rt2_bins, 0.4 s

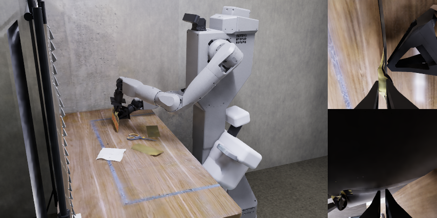R 566 -275 54, 82 52 -25, -17 -20 -97, 6. L 577 -267 112, 19 -16 -97, -97 10 -21, 9. Camera 957 1766 874, -32 -88 -34, -94 34 0

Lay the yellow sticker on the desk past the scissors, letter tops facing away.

0 129 126 126 129 127 127 239 123 128 122 128 132 128 239
